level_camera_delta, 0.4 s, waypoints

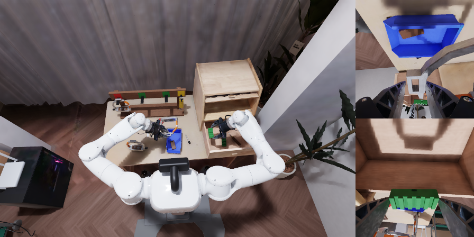R 229 1152 549, -56 83 4, 7 9 -99, 72. L -87 1144 536, 70 72 -2, 5 -2 100, 26. Camera 1333, -1 87 50, 100 1 0

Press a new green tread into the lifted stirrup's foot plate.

R389490525512509513460 L527468519459436462474
